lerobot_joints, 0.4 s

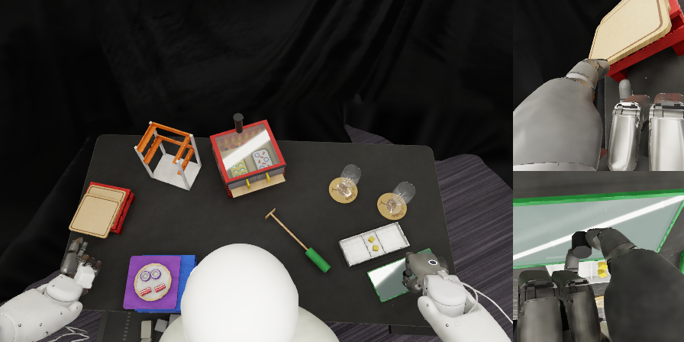R joints 101 -101 -43 113 -106 3 -21, 318 -429 56, 1 1 -100, -92 40 -1, 18, tips -47 -85 196, -45 -110 195, -28 -76 99, -8 -78 93, 10 -84 81. L joints 105 -82 -73 96 73 4 15, 372 518 73, 100 -6 -7, -7 1 -100, 24, tips -43 83 198, -41 115 198, -19 77 101, 2 79 94, 20 86 84. Camera 63 -15 1165, 46 2 -89, 4 -100 -1
{"right_j1.pos": 101.4, "right_j2.pos": -101.2, "right_j3.pos": -43.0, "right_j4.pos": 112.6, "right_j5.pos": -106.3, "right_j6.pos": 2.9, "right_j7.pos": -20.8, "right_grip.pos": 18, "right_thumb_x.pos": -46.6, "right_thumb_y.pos": -85.1, "right_thumb_z.pos": 196.2, "right_index_x.pos": -44.6, "right_index_y.pos": -109.7, "right_index_z.pos": 195.2, "right_middle_x.pos": -27.8, "right_middle_y.pos": -76.1, "right_middle_z.pos": 99.2, "right_ring_x.pos": -7.7, "right_ring_y.pos": -78.0, "right_ring_z.pos": 92.5, "right_little_x.pos": 10.1, "right_little_y.pos": -84.4, "right_little_z.pos": 81.4, "left_j1.pos": 105.3, "left_j2.pos": -81.9, "left_j3.pos": -73.0, "left_j4.pos": 95.6, "left_j5.pos": 72.7, "left_j6.pos": 3.6, "left_j7.pos": 15.3, "left_grip.pos": 25, "left_thumb_x.pos": -42.6, "left_thumb_y.pos": 82.8, "left_thumb_z.pos": 197.9, "left_index_x.pos": -40.7, "left_index_y.pos": 114.6, "left_index_z.pos": 198.0, "left_middle_x.pos": -18.6, "left_middle_y.pos": 77.3, "left_middle_z.pos": 100.8, "left_ring_x.pos": 1.5, "left_ring_y.pos": 79.3, "left_ring_z.pos": 94.2, "left_little_x.pos": 19.6, "left_little_y.pos": 85.6, "left_little_z.pos": 83.6}

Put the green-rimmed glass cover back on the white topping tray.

{"right_j1.pos": 102.5, "right_j2.pos": -81.1, "right_j3.pos": -43.7, "right_j4.pos": 107.2, "right_j5.pos": -93.4, "right_j6.pos": 0.2, "right_j7.pos": -29.6, "right_grip.pos": 0, "right_thumb_x.pos": -46.5, "right_thumb_y.pos": -85.1, "right_thumb_z.pos": 196.2, "right_index_x.pos": -44.5, "right_index_y.pos": -109.5, "right_index_z.pos": 195.1, "right_middle_x.pos": -27.8, "right_middle_y.pos": -76.1, "right_middle_z.pos": 99.1, "right_ring_x.pos": -7.8, "right_ring_y.pos": -78.1, "right_ring_z.pos": 92.5, "right_little_x.pos": 10.1, "right_little_y.pos": -84.4, "right_little_z.pos": 81.4, "left_j1.pos": 105.3, "left_j2.pos": -81.9, "left_j3.pos": -73.0, "left_j4.pos": 95.6, "left_j5.pos": 72.7, "left_j6.pos": 3.6, "left_j7.pos": 15.3, "left_grip.pos": 28, "left_thumb_x.pos": -42.6, "left_thumb_y.pos": 82.9, "left_thumb_z.pos": 197.9, "left_index_x.pos": -40.6, "left_index_y.pos": 114.2, "left_index_z.pos": 197.8, "left_middle_x.pos": -18.6, "left_middle_y.pos": 77.3, "left_middle_z.pos": 100.8, "left_ring_x.pos": 1.5, "left_ring_y.pos": 79.3, "left_ring_z.pos": 94.2, "left_little_x.pos": 19.6, "left_little_y.pos": 85.6, "left_little_z.pos": 83.6}
